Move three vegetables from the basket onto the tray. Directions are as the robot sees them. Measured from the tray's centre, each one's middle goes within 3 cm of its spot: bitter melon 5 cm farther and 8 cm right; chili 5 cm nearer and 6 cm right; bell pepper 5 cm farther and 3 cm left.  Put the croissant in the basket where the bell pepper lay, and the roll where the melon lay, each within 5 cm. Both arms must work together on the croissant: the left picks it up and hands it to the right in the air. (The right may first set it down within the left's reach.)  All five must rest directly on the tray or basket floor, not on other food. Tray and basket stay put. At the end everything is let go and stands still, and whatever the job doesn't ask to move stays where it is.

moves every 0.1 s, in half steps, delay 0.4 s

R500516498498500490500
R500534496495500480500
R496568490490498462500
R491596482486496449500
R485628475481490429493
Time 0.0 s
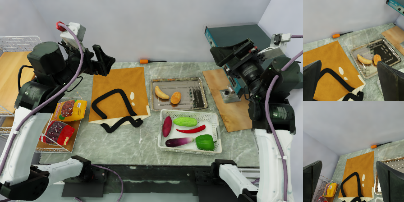C557 R554599363477495597574564521087 L453605370543514589590488458088

R485646469480486415493
R487660469482480403490
R489666468483476397495
R491662470487472392493
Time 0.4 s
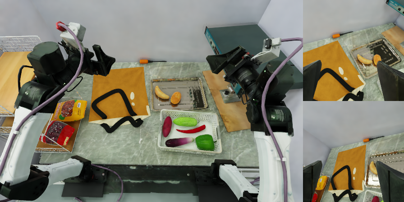C557 R552609361474503597582554520087 L453605370543514589590488458088

R491656472491466390495
R489652474497460388492
R491648476501456386495
R489644478507450386493
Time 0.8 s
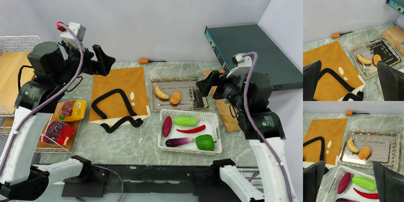C557 R548632355467525591594520528077 L453605370543514589590488458088

R487638481511446387495
R483636481513442391493
R477630485517438397495
R476614491516442411494
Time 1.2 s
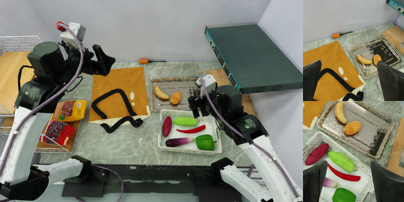C557 R542657350465548580583476551068 L453605370543514589590488458088

R478598493515448425500
R482566497512462449500
R486546497509474468500
R492520504509486484500
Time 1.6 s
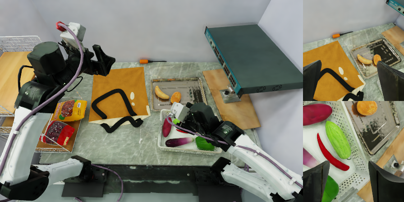C557 R539679343468565569546447571062 L453605370543514589590488458088

R494504508510494492500
R496496510508498496500
R496496508508498498500
R496498506506498498500
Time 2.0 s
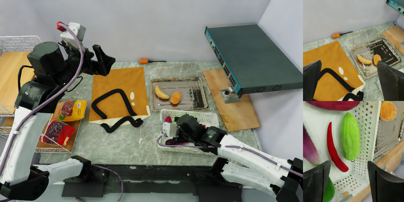C557 R537695340474574562508438578059 L453605370543514589590488458088

R496498506506498498500
R498498504
hold
hold
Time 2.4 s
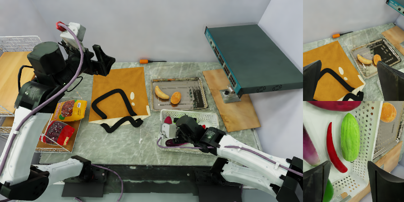C557 R537696340474574562505437577059 L453605370543514589590488458088

hold
hold
hold
hold
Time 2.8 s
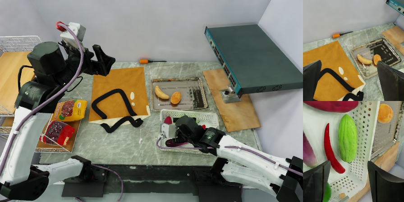C557 R536695341474572564504435576059 L453605370543514589590488458088

R508504504500510492500
R518508507499520486500
R515518519499524480500
R511518532501528482500
R500522548504522490500
R489520561508514500500
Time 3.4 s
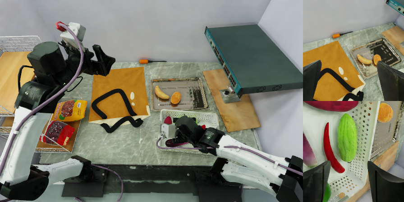C557 R537695341475573564504435576059 L453605370543514589590488458088

R487518563508510508500
R493520560508506508500
R494524546504502506500
R498528534
